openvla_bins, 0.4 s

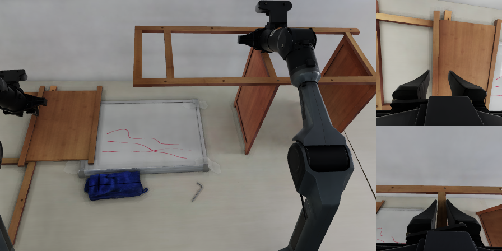R 202 -245 845, -11 -30 95, 99 -2 11, 19. L -511 -43 962, -3 35 94, 100 -5 5, 42. Camera 860, 8 -60 -80

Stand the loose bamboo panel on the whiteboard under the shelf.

128 130 130 128 128 128 0 127 131 135 128 128 128 108
